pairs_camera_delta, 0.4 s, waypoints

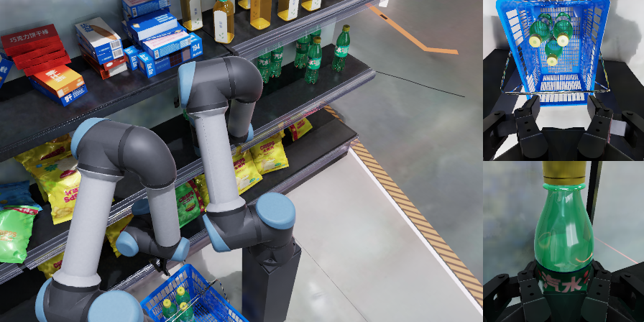R -217 -267 1609, -27 -42 87, 96 -22 19, 55. L -247 391 1463, 29 83 48, 72 -52 46, 60. Camera 1801, 0 -66 -75

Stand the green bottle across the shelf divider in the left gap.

R: position x=+2 y=-6 z=-8 rotation rx=+0.3 ry=+0.0 rz=-0.1 grip=-40 | L: position x=+0 y=+0 z=+0 grip=-1
